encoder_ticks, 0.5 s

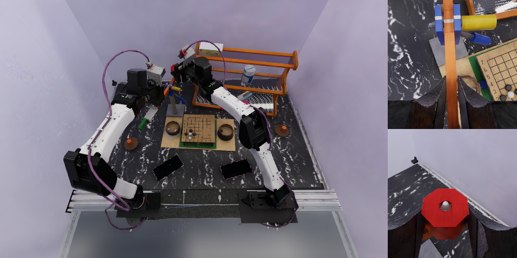R joints 34 139 128 10 -12 0, 567 124 266, 70 72 -1, 72 -70 -1, 50. L joints -13 85 78 -27 9 7, 417 184 241, 76 -34 -56, -41 -91 -1, 12. Camera -117 18 845, 51 3 -86, 0 -100 -4
2436,3625,3504,2159,1914,2053,50,1901,3020,2939,1744,2151,2126,12

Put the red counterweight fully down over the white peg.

2435,3628,3509,2157,1913,2052,72,1901,3020,2939,1743,2160,2120,37
